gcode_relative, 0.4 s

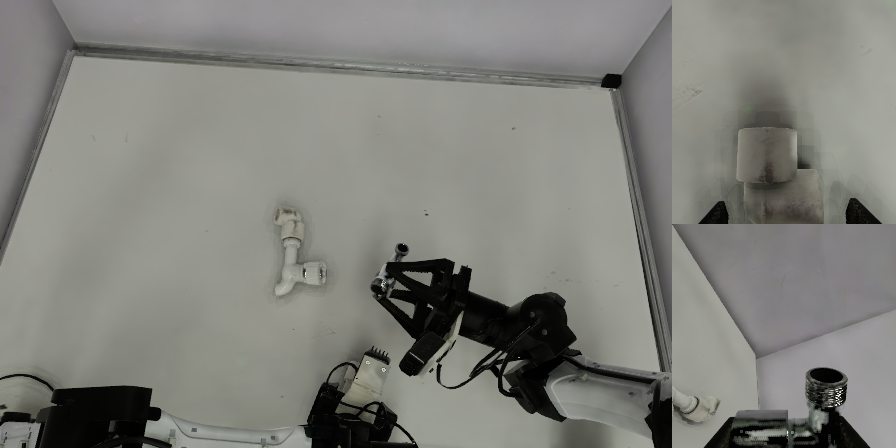R 232 -87 215, 27 96 9, 29 -18 94, 55. L 113 -63 32, 59 -16 -79, -32 -95 -5, 69. Camera -22 -25 911, 43 2 -90, 8 -100 2

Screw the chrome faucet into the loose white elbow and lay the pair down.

T1 G91 G1 X0.1 Y-0.2 Z0.4 A0.0 B0.0 C0.0 S14.2
T2 G91 G1 X0.4 Y-0.3 Z-0.4 A0.0 B0.0 C0.0 S67.9
